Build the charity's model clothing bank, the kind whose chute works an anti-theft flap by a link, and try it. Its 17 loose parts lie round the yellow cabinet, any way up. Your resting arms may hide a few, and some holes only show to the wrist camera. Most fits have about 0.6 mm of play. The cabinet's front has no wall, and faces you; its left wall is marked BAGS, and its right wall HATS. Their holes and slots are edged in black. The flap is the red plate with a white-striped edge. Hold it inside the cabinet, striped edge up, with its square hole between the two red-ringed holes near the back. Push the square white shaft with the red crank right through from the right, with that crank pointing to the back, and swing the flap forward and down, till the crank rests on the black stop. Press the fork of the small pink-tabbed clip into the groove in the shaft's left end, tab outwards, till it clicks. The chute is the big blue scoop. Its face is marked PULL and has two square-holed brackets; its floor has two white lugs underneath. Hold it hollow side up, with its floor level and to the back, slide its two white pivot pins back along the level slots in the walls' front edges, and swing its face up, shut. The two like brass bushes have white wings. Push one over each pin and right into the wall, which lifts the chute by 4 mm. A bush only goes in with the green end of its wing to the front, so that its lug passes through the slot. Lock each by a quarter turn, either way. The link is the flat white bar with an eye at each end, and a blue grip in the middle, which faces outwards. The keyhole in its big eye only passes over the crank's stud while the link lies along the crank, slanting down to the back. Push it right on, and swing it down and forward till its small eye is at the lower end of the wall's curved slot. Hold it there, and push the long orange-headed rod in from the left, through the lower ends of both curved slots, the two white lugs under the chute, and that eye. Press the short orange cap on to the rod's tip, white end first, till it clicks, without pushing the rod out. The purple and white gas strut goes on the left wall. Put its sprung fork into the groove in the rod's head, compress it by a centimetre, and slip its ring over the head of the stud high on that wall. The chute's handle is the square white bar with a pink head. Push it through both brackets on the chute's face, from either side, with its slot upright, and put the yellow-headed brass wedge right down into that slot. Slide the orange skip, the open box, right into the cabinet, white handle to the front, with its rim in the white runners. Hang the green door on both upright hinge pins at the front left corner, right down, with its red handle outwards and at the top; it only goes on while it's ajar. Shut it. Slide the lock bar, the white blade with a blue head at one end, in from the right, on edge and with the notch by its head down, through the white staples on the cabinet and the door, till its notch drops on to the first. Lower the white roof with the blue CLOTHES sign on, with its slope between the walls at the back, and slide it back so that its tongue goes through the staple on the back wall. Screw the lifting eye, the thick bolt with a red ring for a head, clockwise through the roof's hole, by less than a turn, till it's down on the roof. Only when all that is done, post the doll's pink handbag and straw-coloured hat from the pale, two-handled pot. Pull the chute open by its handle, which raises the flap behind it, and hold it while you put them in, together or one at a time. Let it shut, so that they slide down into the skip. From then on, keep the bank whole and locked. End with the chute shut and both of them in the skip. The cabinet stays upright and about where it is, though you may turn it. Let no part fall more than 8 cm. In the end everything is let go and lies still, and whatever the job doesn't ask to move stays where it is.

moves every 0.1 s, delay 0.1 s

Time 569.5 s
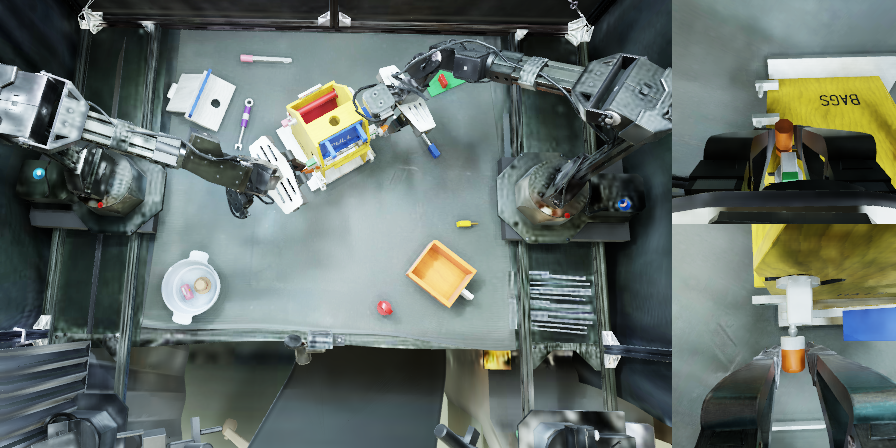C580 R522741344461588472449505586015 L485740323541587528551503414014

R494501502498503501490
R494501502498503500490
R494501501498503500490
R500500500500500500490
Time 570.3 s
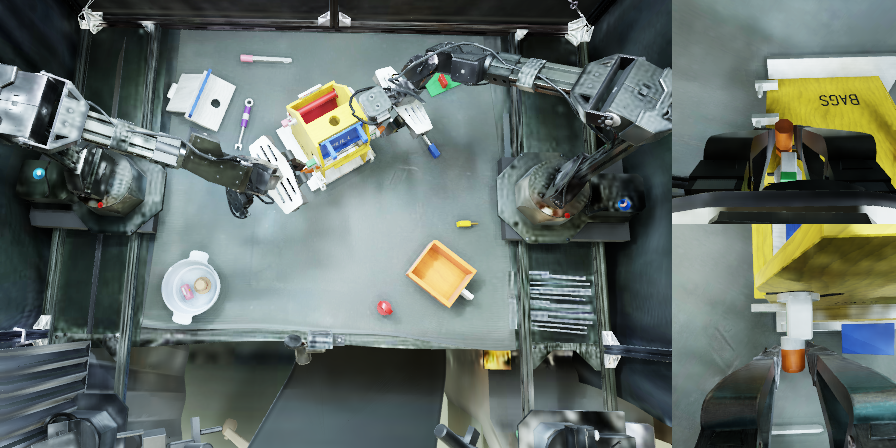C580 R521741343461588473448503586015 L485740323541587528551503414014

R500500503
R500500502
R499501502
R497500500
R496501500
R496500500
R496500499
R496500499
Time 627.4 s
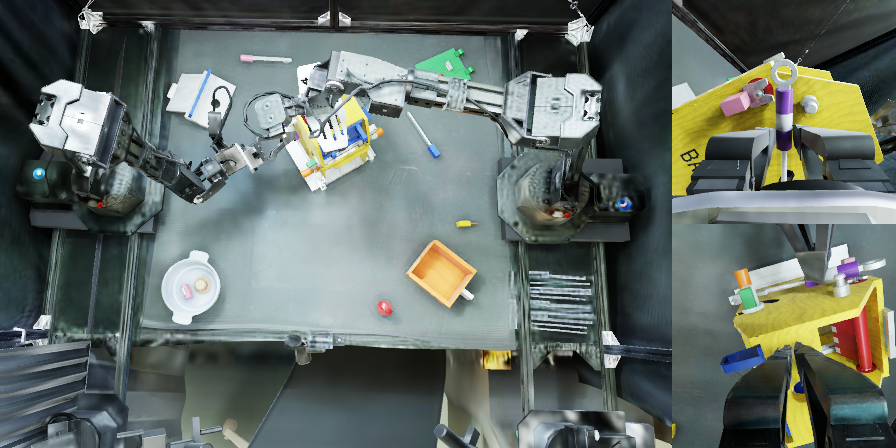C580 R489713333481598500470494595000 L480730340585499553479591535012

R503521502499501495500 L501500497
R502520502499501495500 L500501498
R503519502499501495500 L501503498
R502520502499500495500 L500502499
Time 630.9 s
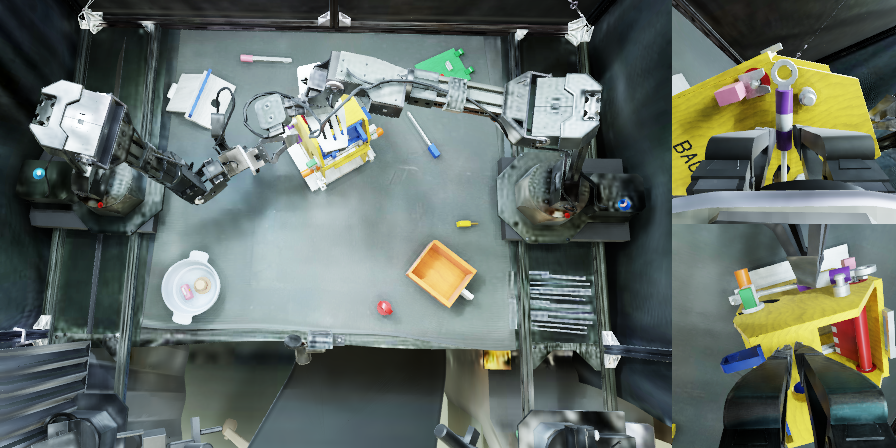C580 R489713333480598500470494595000 L482730338586500551480592534012

R502520502499501495500 L500504499
R502519502499500495500 L500505499
R502520502499500495500 L500504500
R502520501499501495500 L500503500
R502520502499501495500 L500504500
R503520502499501495500 L499504500
R503520502499501495500 L500503500
R502519502499501495500 L499504500
R502519502499500495500 L499504500
R503520502499501495500 L500504499
R502520502499501495500 L500504499
R502520502499501495500 L500503499
R502521502499501495500 L500503499
R503520502499501495500 L499504500
R503521503499501495500 L500504499
R502520501499500495500 L500504500
R502520502499500495500 L500503499
R502519502499501495500 L499504500
R502519502499501495500 L499504500
R503520502499501495500 L500503499
R502520502499501495500 L500504500
R502519502498501495500 L499504500
R502519502499501495500 L500503499
R502520502499500495500 L499505500
R502521501499500495500 L499506500499499502490
R502520501499501495500 L499506501
R502520502499501495500 L500505500
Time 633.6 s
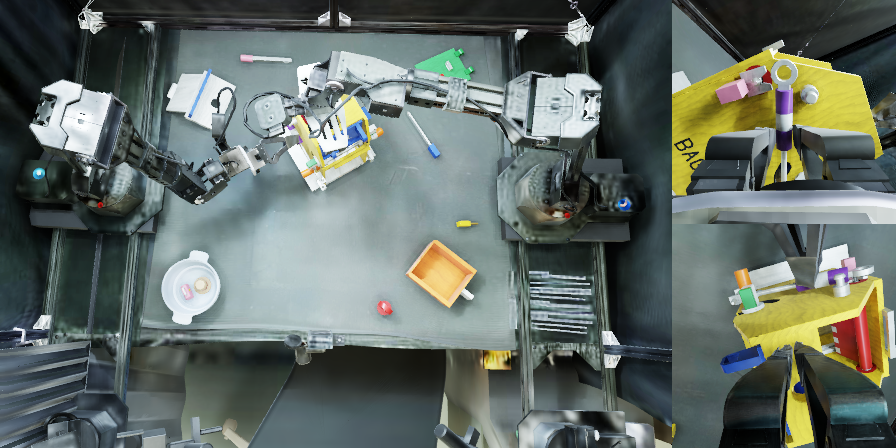C580 R489713333481598500470494595000 L482731338586501551479592533012

R503520502499501495500 L501505498500502502490
R503520502499501495500 L503505497500503502490
R502519501499500495500 L502505498
R502520501499500495500 L500505499
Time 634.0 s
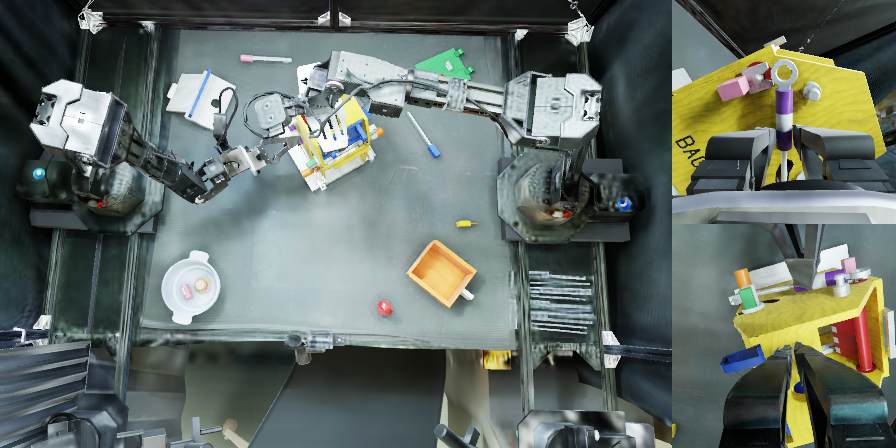C580 R489713333481598500470494595000 L482731338587502550479592533012

R502520502499501495500 L500504499
R502520502499501495500 L500504500
R502520502499501495500 L500504499
R502520502499501495500 L500504500
R503520503499501495500 L500504499
R502520502498501495500 L500504500
R502519502499501495500 L500504500
R502520501499500495500 L499504500
R503521502499500495500 L500504500
R502520502499501495500 L499504500
R502520502499501495500 L499505500
R502519501499501495500 L500504500
R502520502499501495500 L499505500
R503520502499500495500 L500504500
R503520502499501495500 L499504500
R502519502499501495500 L499504500
R502520502499500495500 L499504500
R502520502499501495500 L499505500
R503520502499501495500 L499505500
R502520501499501495500 L500504500
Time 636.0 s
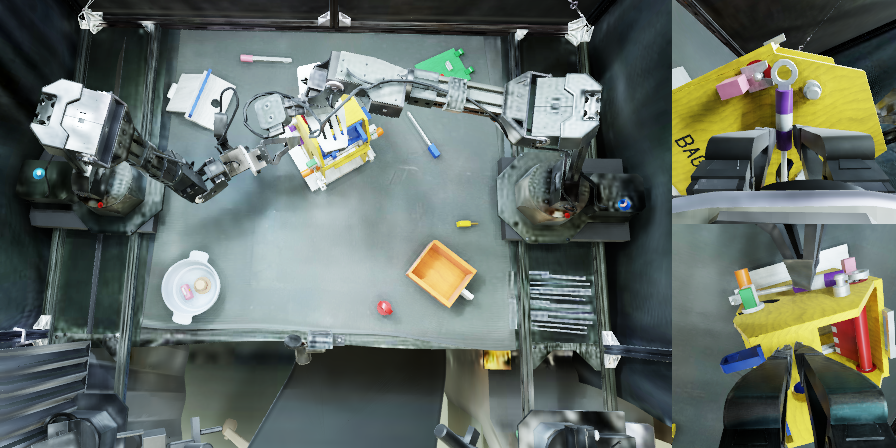C580 R489713333481598500470494595000 L482732338587502549479592533012

R502521502499501495500 L500503500
R502521502499501495500 L499503500
R503520502499501495500 L499504500
R502520502499501495500 L500503498501498500490
R502519502499501495500 L499504495503496500490
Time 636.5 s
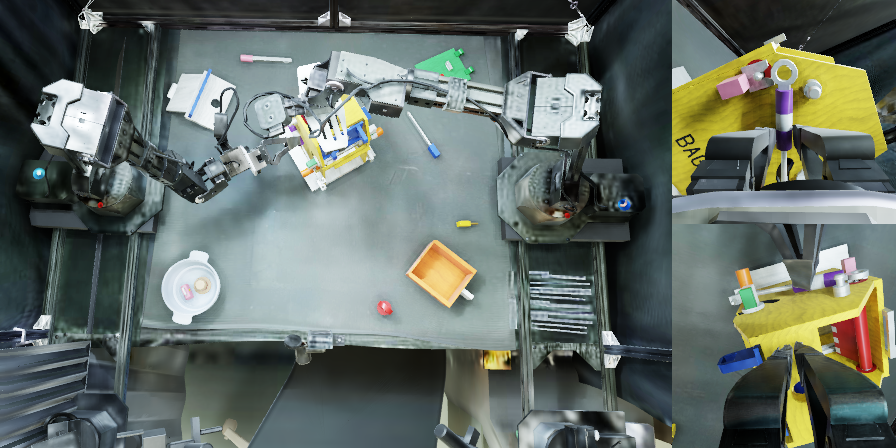C580 R489713333481598500470494595000 L482732338587502550479592533012

R502519502499500495500 L499503492504495500490
R502521502499501495500 L500503491504494500490
R502520502499501495500 L500503492504495501490
R502520502499501495500 L500503493505496502490
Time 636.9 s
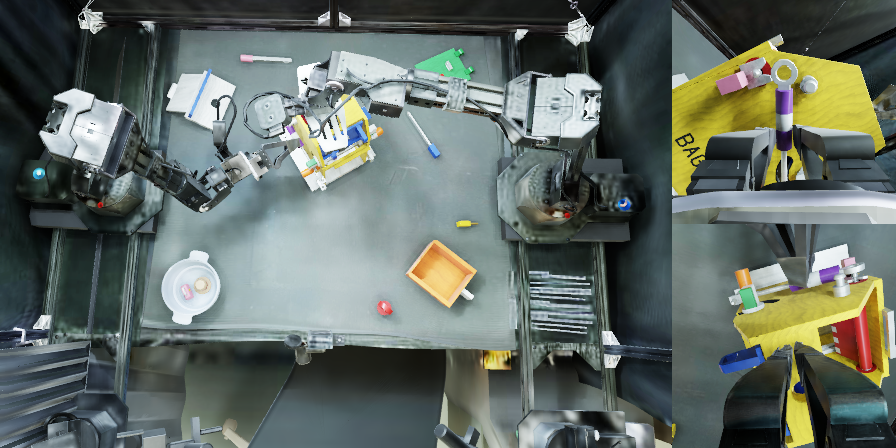C580 R489713333481598500470494595000 L482731337583498555478591535012

R503520502499501495500 L501502494506498503490
R503520502499501495500 L501502494507499505490
R502520502499501495500 L501501495507500505490
R502519502499500495500 L501501495507500505490
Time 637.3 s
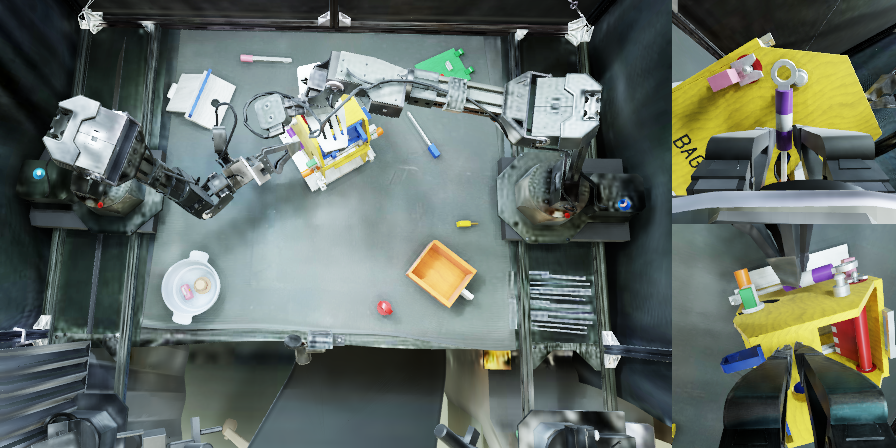C580 R489713333481598500470494595000 L482731335582496558475588541012

R502520502499501495500 L501500496507500505490
R503520503499501495500 L501500496507500505490
R502521502499501495500 L501501497504500504490
R502519502499501495500 L500502498502500503490
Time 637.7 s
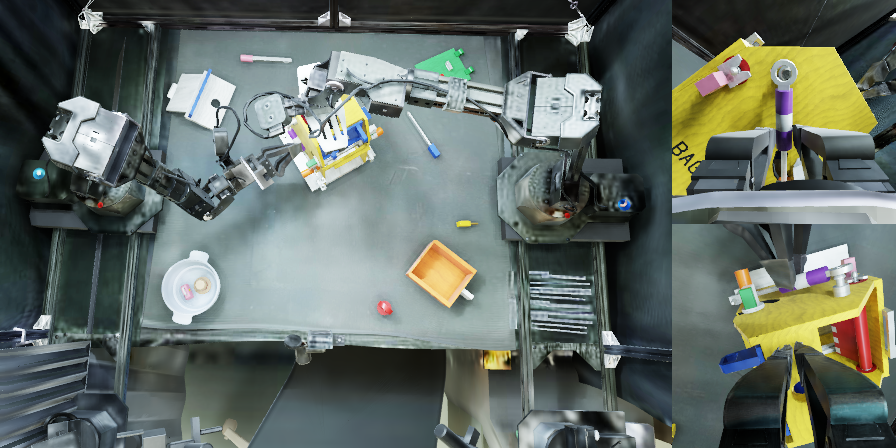C580 R489713333481598500470494595000 L483730334582495557471583548012

R502519502499501495500 L500502498
R502520502498501495500 L500502498
R502521502499501495500 L499503499
R502520502499501495500 L499503498
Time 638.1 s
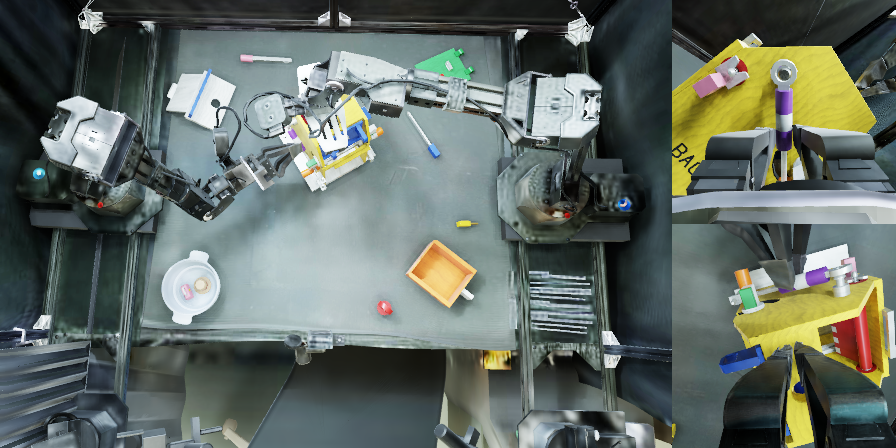C580 R489713333481598500470494595000 L483730334582495557470582549012

R502521502499500495500 L499502498
R503520502499501495500 L499503498
R502520502499501495500 L500502498
R502519501499501495500 L499503499
R502519501499500496500 L499503498
R502520502499500495500 L499503498
R502519502499501495500 L500503498
R503520502499501495500 L500503498
R503520502499501495500 L500502498
R502520502499501495500 L500503498
R502520502499500495500 L499503498
R502519502499501495500 L499503499
R503520502499501495500 L500503498
R503520502499501495500 L500503498
R502520502499501495500 L500503498
R502519502499501495500 L499503498
R502519501499500495500 L499503498
R503520502499501495500 L500504498
R502520503499501495500 L500503499
R502520502499501495500 L500502497
R503520502499501495500 L500503497
R503520502499501495500 L500503496500501501490
R502519502499501495500 L501502496
R502519502499501495500 L501502496
R502519502499501495500 L500503496
R502520502499500496500 L500502496
R502521502499501495500 L501502496
R502520502499501495500 L501502496
R502519502499501495500 L500502496
R502520502499500495500 L500502496
R502520502499501495500 L501502496
R502520502499501495500 L501501496
R502520502499501495500 L501502495
R503520502499501495500 L501502496
R502520502499501495500 L501503495
R502520501499500495500 L500502496
R502519502499501496500 L501502496
R502520502499501495500 L501502496
R502519502499501495500 L500503496
R502520501499500495500 L500502496
R502520502499501495500 L501502496
R502519502499501495500 L500503496
R502520502499501495500 L500502497
R503519502499501495500 L500502497
R503520502499500495500 L501502495
R503520502499501495500 L501502496
R502519503499501495500 L501503496
R502519502499501495500 L501503496
R502520502499501495500 L501503495501502501490
R502520501499500495500 L501503495
R502520502499501495500 L501503494
R503520502499501495500 L501503495500502502490
R502520502499501495500 L501503494
R502519502499501495500 L501503495
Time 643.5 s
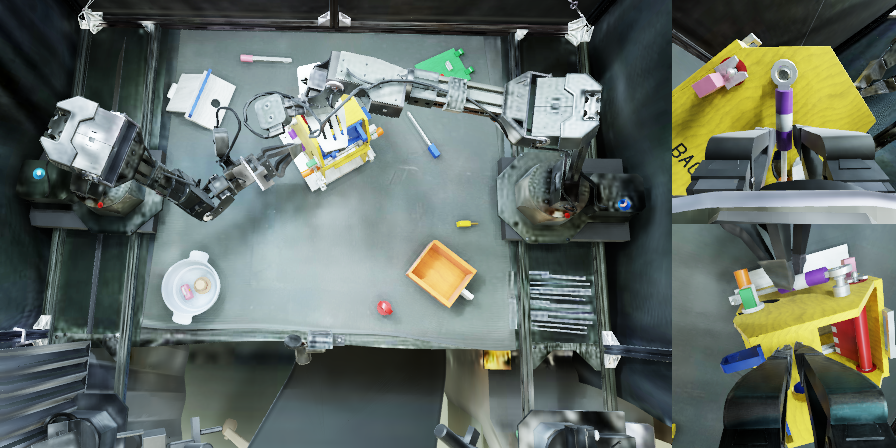C580 R489713333481598500470494595000 L483730334582495557470582549012

R503519502499501495500 L500503495
R503520502499501495500 L501503495
R502521502499500495500 L501503495
R502520501499500495500 L501502495
R502520502499501495500 L500502495
R502521501499501495500 L500502496
R502520501499501495500 L500502495
R502520503499501495500 L500502495
R502520502499501495500 L500503495
R502521502499501495500 L500503496
R503521503499501495500 L500503495
R502519502499500495500 L500502495
R502520502499500495500 L501502495
R502521502499501495500 L501502495
R503520502499501495500 L500502495
R502520502499501495500 L501502495
R502519503499501496500 L500503495
R502519502499501495500 L500503495
R502519503499501496500 L501502495
R502519501499500495500 L500502495
R502520502499500495500 L500502495
R502519502499501495500 L500503495
R502520502499501495500 L500502496
R502520501499501495500 L501502496501503501490
R503520502499501495500 L502502495500505501490
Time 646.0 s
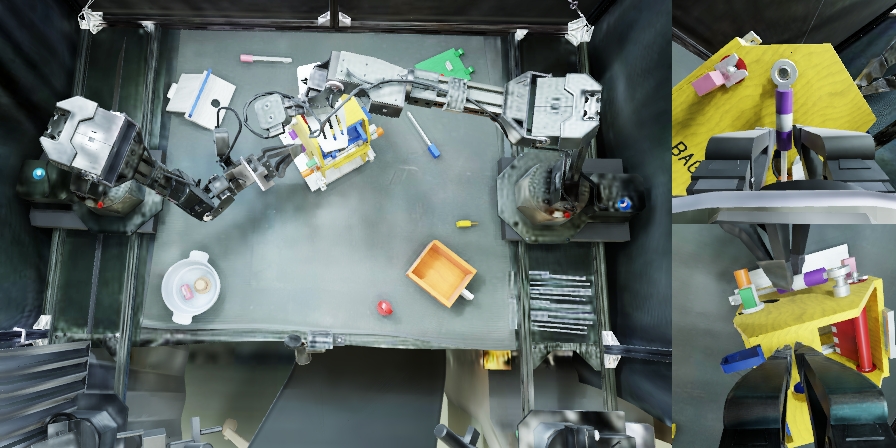C580 R489713333481598500470494595000 L483730334582496557470582549012

R503520502499501495500 L501502497500505501490
R502519503499501496500 L501502497500506501490
R502519502499501495500 L502502496500506502490
R502519501499500495500 L501503496499506503490
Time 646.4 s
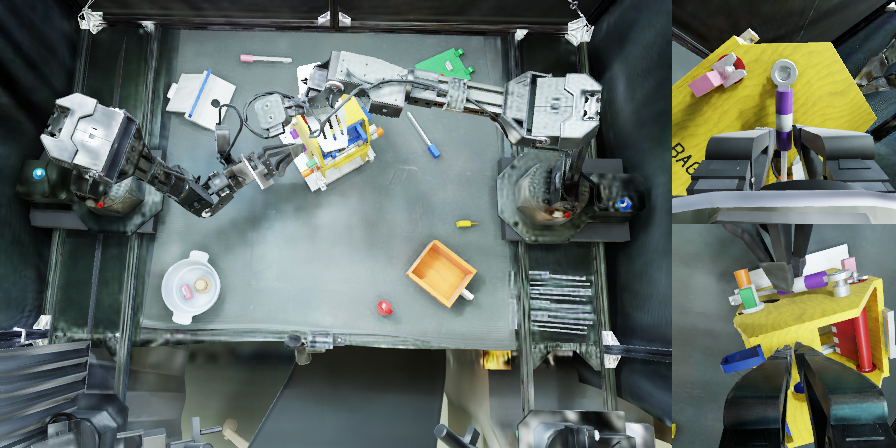C580 R489713333481598500470494595000 L484730334584496553472582550012

R502519502499501495500 L502502496499506503490
R502520502499501495500 L501502496499506503490
R502520503499501495500 L500503496499504502490
R503519502499501495500 L500502496500503501490
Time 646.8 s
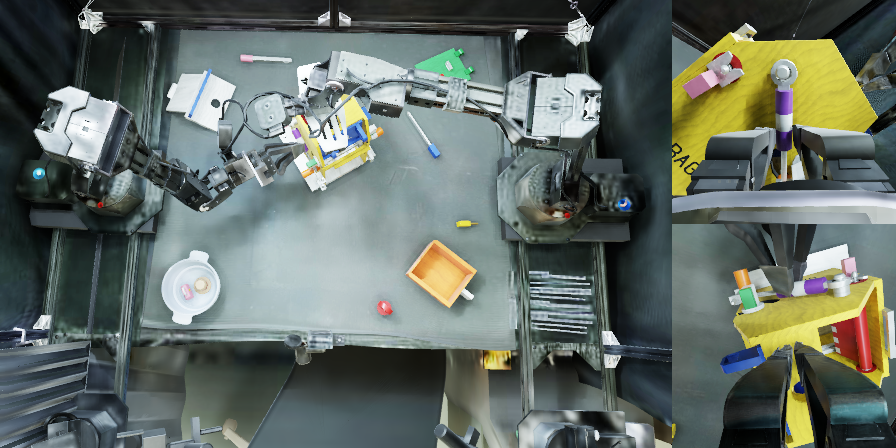C580 R489713333481598500470494595000 L485730334587498549473582551012

R503519502499501495500 L500502496
R502519501499500495500 L500500500500500500490
R503519502499501495500
R503519502499501495500
R502520502499501495500
R502519502499501495500 L500500499500500500514
R503520502499500495500 L500500499500500500512
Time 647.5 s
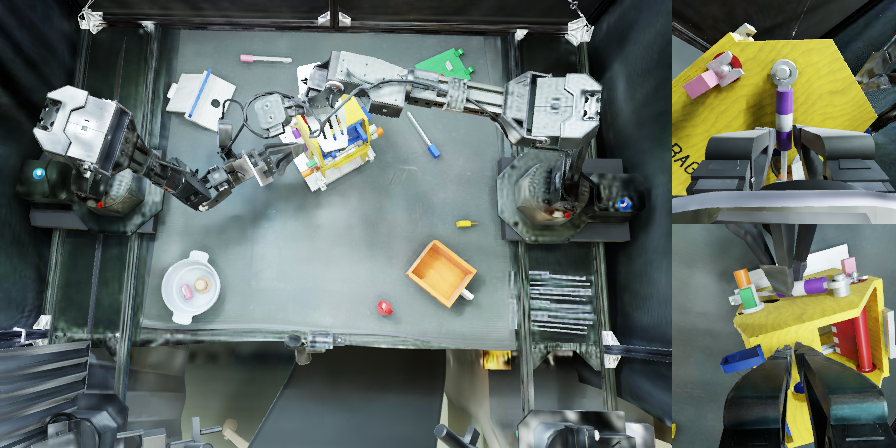C580 R489713333481598500470494595000 L485730334587498549473581551013

R502519502499500495500 L500500500500500500509
R502520502499501495500
R502519502499501495500
R502520502499501495500
R502520502499500495500
R502520502499501495500
R502520502499501495500
R502520501499501495500
R502520502499500495500
R502520501499500495500
R502521502499501495500
R502521502499501495500
R502520502499501495500
R502520502499501495500 L493500494
R503520502499501495500 L486500491
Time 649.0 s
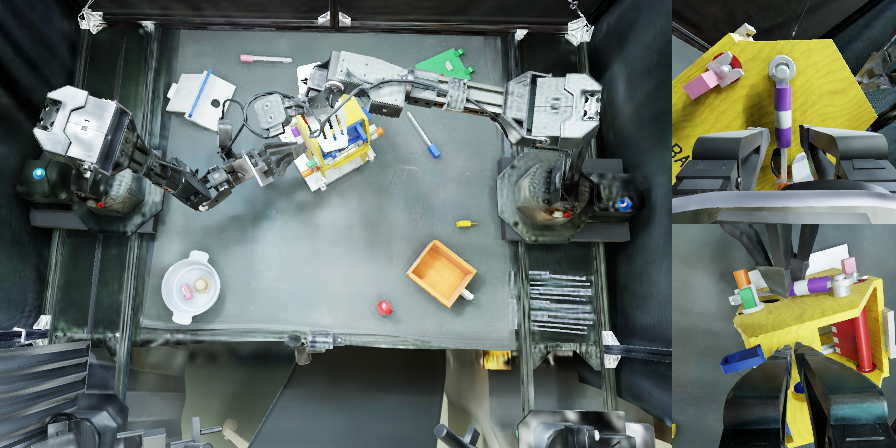C580 R489713333481598500470494595000 L484730334587498549473581551023

R503520502499501495500 L483501489
R502520502499501495500 L488501493
R502519501499500496500 L489501495
R502519502499501495500 L489501496
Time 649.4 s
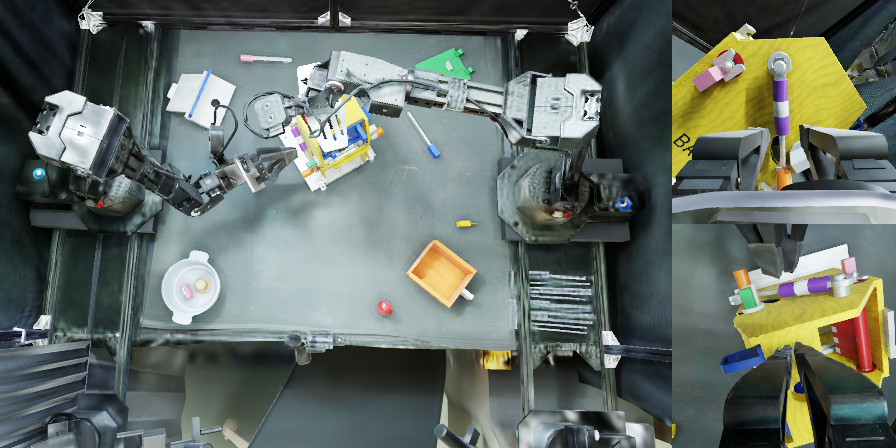C580 R489713333481598500470494595000 L481730331587498549473581552023

R502520502499501495500 L489501495
R502520502499501495500 L490501495
R503520502499501495500 L490500496
R502520502499501495500 L490500496
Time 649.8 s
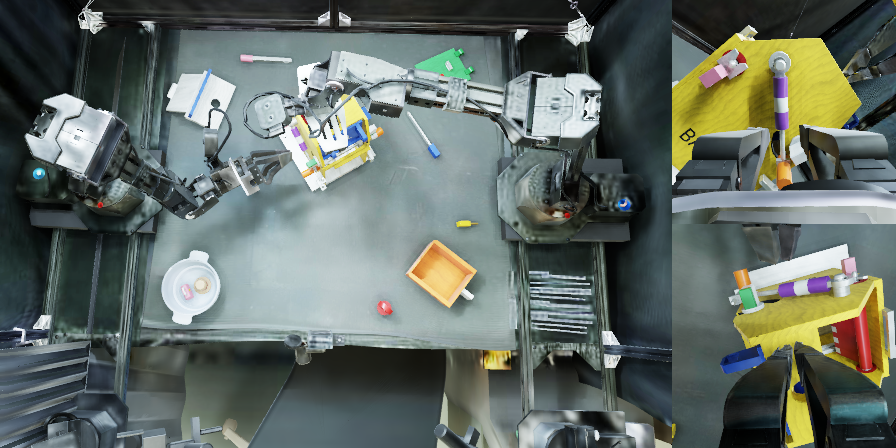C580 R489713333481598500470494595000 L478730330587498549473581552023

R502519502499501495500 L490501496
R502520502499501495500 L492501498
R503520502499501495500 L495501499
R502520502499500495500 L497501501
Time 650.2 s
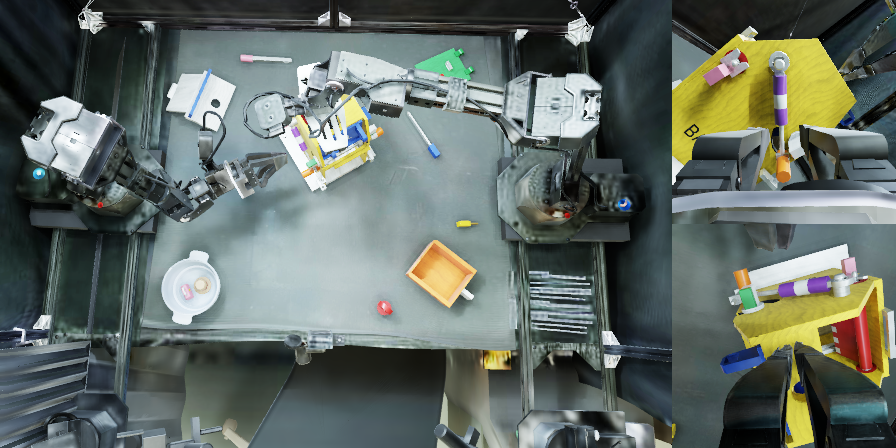C580 R489713333481598500470494595000 L476730328587497549473581552023

R502519502499501495500 L497501500
R502519502499501495500 L497502500
R502519502499501495500 L497501500
R503520502499501495500 L498501500
R502520503499501495500 L498501500
R502519502499501495500 L497502500
R503520503499501495500 L497502500
R502519502499500495500 L497502500
R502520502499501495500 L498501501
R502520502499501495500 L497502500
R502519502499501495500 L497502500
R502520502498501495500 L497502500
R502520502499501495500 L497502500
R502520501499500495500 L498501500
R502520502499500495500 L498501500
R503520502499501495500 L498501500
R503521501499501495500 L498502500
R502519502499501495500 L498501500
R502519502499501495500 L498501500
R502519502499501495500 L498502501
R502519502499501495500 L498502500
R502519502499501495500 L498501500
R500507501499500497500 L498501500
R500482501500500499500 L498502500
R500469500 L498502500
R500475500 L498502500
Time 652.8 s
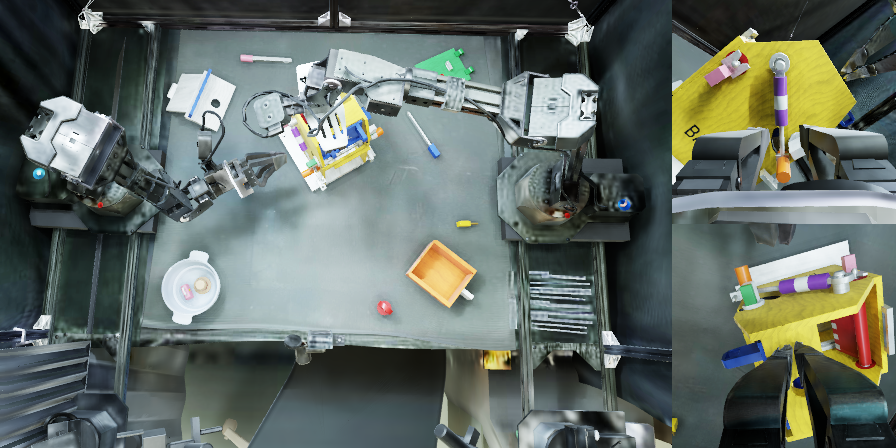C580 R489710333482598500470495595000 L475730329587497549473581552023

R499490500 L498501500
L498502500
R497502500 L498502500
R498502500 L498502500
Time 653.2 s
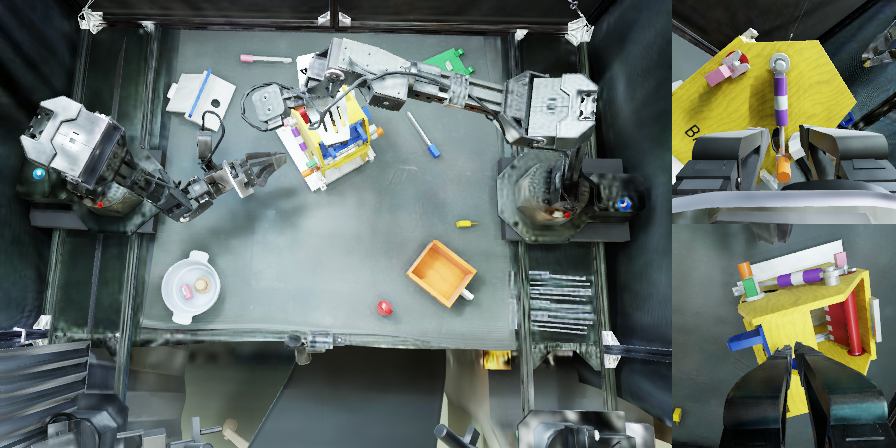C580 R490705333482598500470494595000 L475730329587497549473581552023

R498503500 L498502500
R498502501
R498502500
R498502500
R497502500 L498502500
R498502501
R498502500
R498502500
R498502501
R498502500
R498502500
R498502500
R498501500
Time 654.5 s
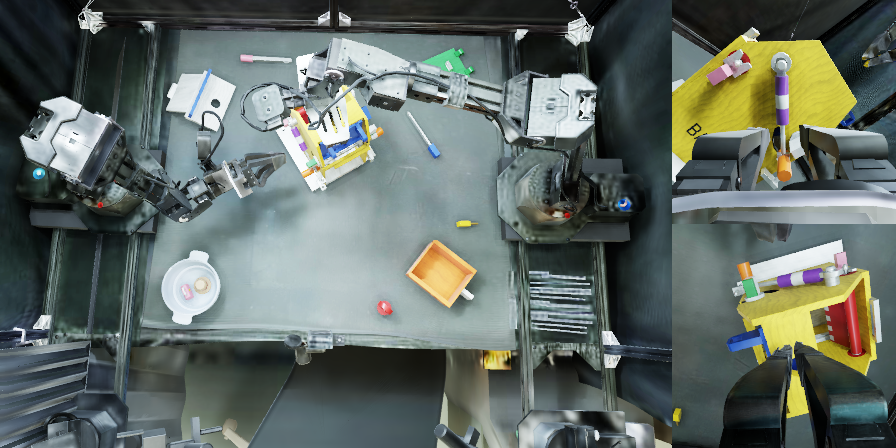C580 R490706333482598500470494595000 L475730328587498549473581551023

R498501500
R498502500
R498501500
R498501500
R498500500
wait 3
R495491509501499504540 L506489497497503498506
R492482517503497507540 L511477493494506496506
R484484536505496511540 L515459489494511496500
R478489552506496513532 L517448488496515497500
R474501562506496514519 L512454484504521504500
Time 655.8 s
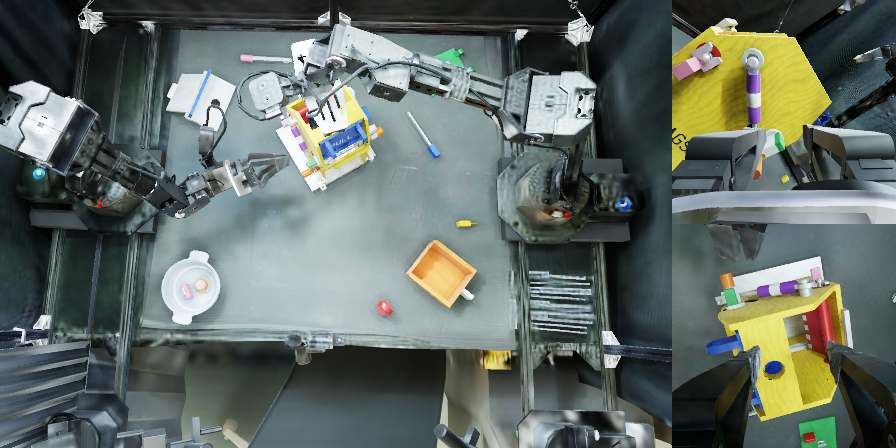C580 R485701340473596503466488593049 L478722325592499540480585549029

R474511563505496513508 L506467481511526511500
R474521559505496512500 L496499482519525521500
R475525557504497512500 L487526486524523528500
R476531553504497511500 L480547490526521532500
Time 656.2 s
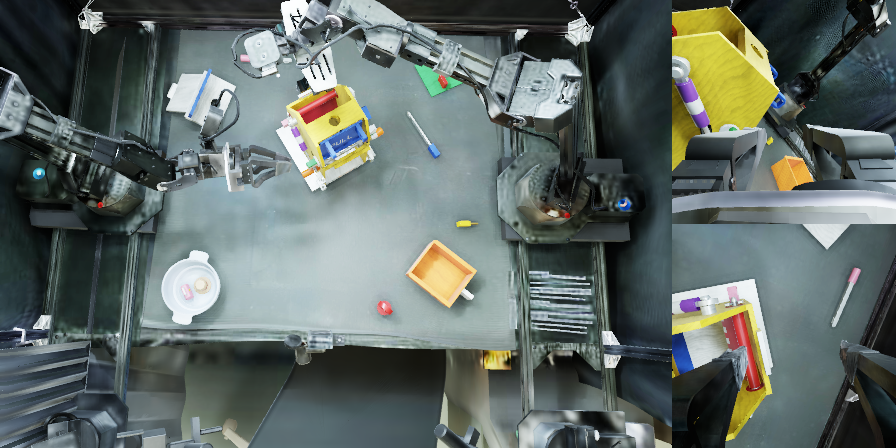C580 R476705361459591508464476590062 L479716318598512513482574565029

R478537551503497510500 L476555496526519532500
R480543548503496510500 L471559503526518533500
R481547544503496510500 L468558507525518532500
R483551541503497510500 L464555514525517533500
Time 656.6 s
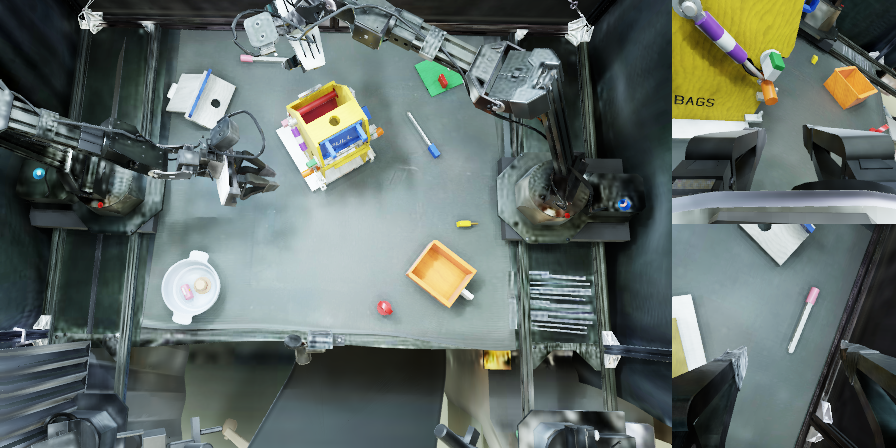C580 R467717379446584510463466586062 L469736316587548499478542588029

R485554538503497510500 L461553520525517533500
R490548529502498508500 L460546530524516534500
R494541520501499507500 L459540537524516535500
R498525510500500504500 L465526548522514535500
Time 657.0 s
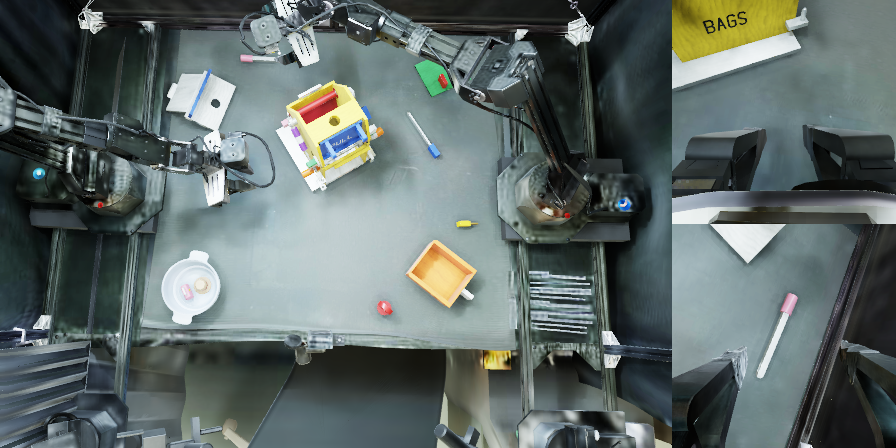C580 R462734391437577511463457583062 L453755323560580502490505599029

R500513504 L469516557520511534500
R502505501 L479502565518506529500
R503503500 L487493569516503525500
R503503500 L496485571514500520500
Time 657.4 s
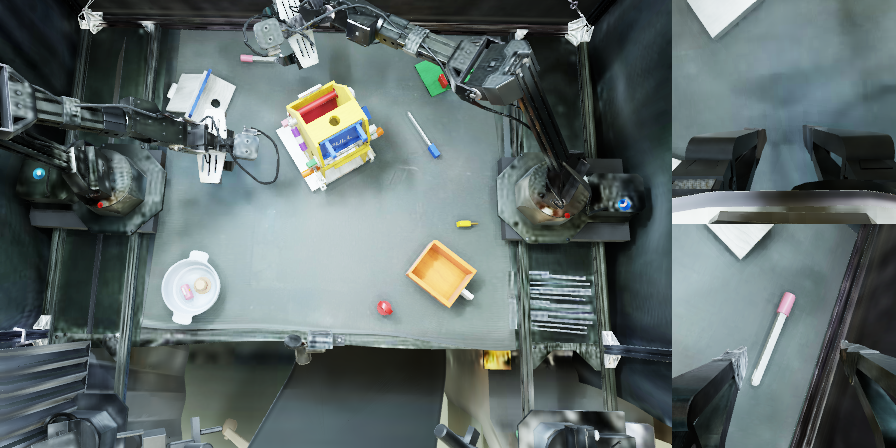C580 R461738393435575512464456582062 L441761342525595517508480598029

R503502500 L500480571512497516500
R503502500 L503476570511495511500
R503502500 L505474571510493509500
R503502500 L505472571509491506500
